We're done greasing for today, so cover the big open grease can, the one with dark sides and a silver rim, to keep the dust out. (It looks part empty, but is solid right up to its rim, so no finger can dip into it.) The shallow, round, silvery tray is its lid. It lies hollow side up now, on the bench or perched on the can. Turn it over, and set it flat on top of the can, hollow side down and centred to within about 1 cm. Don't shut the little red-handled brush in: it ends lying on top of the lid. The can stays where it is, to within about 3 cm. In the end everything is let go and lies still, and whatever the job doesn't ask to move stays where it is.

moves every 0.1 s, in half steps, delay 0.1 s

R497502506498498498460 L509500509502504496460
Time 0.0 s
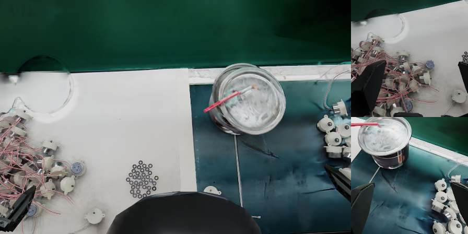C574 R567628275463558572589501545082e573625213 L429632267526558577596495472082e435630206

R493504511494496495460 L519502516503508494460
R493506515493494493460 L526504520503510492469
R490506517493494493473 L526504520503512492488
R490506517493494493485e519474510 L528504523503512492500e494498505
R492506519493494491495e521470510 L528504523503512492500e494494503
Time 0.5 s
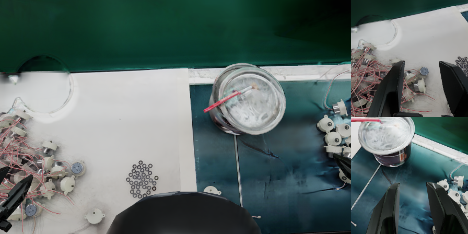C574 R565629278464563569588499548023e575623216 L433632272533554577594491466038e435632209

R489504513494492495500 L525502516503512492500
R491504513496494496500 L525500516503510494500
R493504513494496495500 L527500518503510494500
R492502517495494494500 L530502521503512494500
R492504517493494493500 L530504521503514494500e495500508
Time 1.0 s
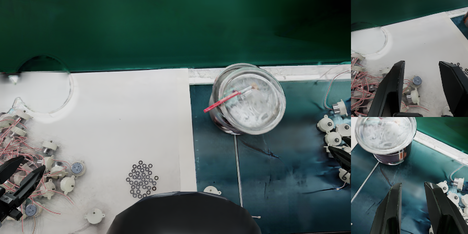C574 R563631281463568563585498552023e578619219 L439632276542550576590486460038e434632211

R492504517493494493500 L530504521503512494500e495498506
R492504517493494493500 L532500521505514494500
R493504513495496494500e511476513 L527500516505510494500
R493504513495496494500e511476513 L527500516502510496500
R491502515495494494500 L529502517502510496500
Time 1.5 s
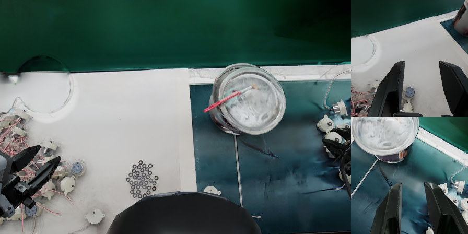C574 R562632284464573558583497556023e581615224 L444633280549547574587484453038e434633213

R490502519497494494500 L533502517503512494500
R492504519495494494500 L533504517503512494500
R492504517495494494500 L533502517503512494500e495498508
R494502518495494494500 L532502519503512494500e493496507
R497502516495496494500 L529500515502512496500
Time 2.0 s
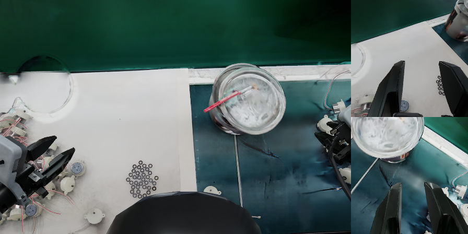C574 R559634287464577553580496560023e583611228 L451634284556544570582481446038e434634217

R497502516495496494500e506472519 L529502515502510496500
R495502516495496494500e506470519 L531500515504512496500
R490500519497494494500 L533500515504512496500
R490500521497494494500 L533500515504512496500
R492500519495494494500 L533500517502512496500
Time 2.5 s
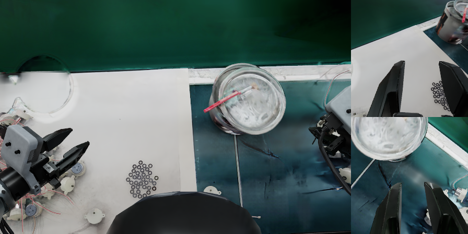C574 R558635290466581547577495564023e583607233 L457634287563541566577480439038e434634220

R494502518495494494500 L533500517502512496500
R495500516497496494500 L527502512502510496500
R494500518497496494500 L529500511502508498500e497498510
R494498520497496494500e498468522 L531498513504508498500e497498512
R496500520495496492500e498464524 L537496513504512496500
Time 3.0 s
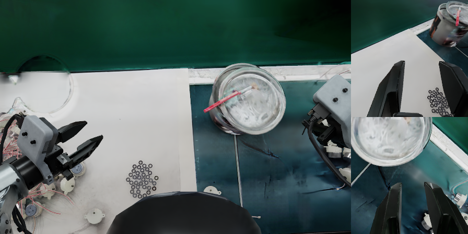C574 R556636294468585542573494568023e583603239 L463635290568539563573479435038e434635224

R494500518495494494500 L537496513504512496500
R492502519494494495500 L535496513502512498500
R494502518495496494500 L535496513502512498500
R497502516495496494500 L529498511502510498500
R501502514495498492500 L529500509502510498500
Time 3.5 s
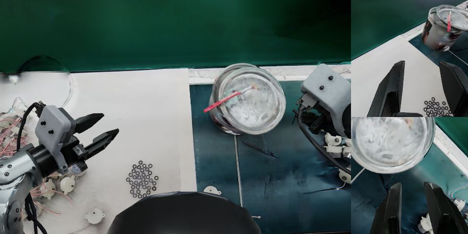C574 R553637297469588535569495572023e582599245 L470635293573536558567478429038e434635228

R502502518497498492500 L531498511504510498500
R500498522497496492500 L533496511504510500500
R498500522495496492500 L535496511502510500500
R498500522495496492500 L535496511502510500500
R498502520495496492500 L535498511502510500500
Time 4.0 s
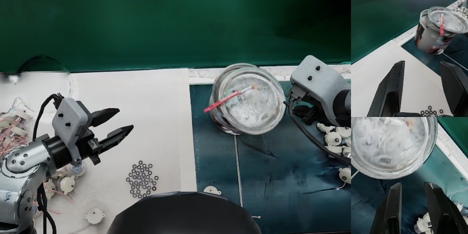C574 R552639300472592529566496575023e579598251 L477634295578535553561479424038e435636233

R500500518497498492500 L529500509502508500500
R498498520499498492500 L527500508502508500500
R498496522499496492500 L531498509502508502500
R496496524499496492500 L533496511504510502500
R496496526499496492500 L535498509504510502500
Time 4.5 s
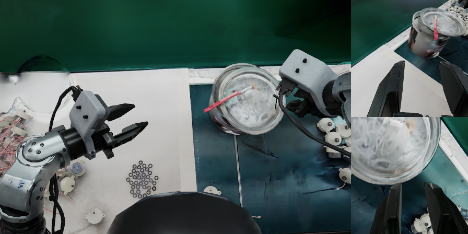C574 R550640303477594523563496578023e576597256 L484634296581535548556479420038e437637238

R494496526499494494500 L535498509502508502500
R496494526499494492500 L537494509504508502500
R498492524501496494500 L530498507502508502500
R496492524501496494500 L528500506502508504500
R496492526501496494500 L531498509504508504500
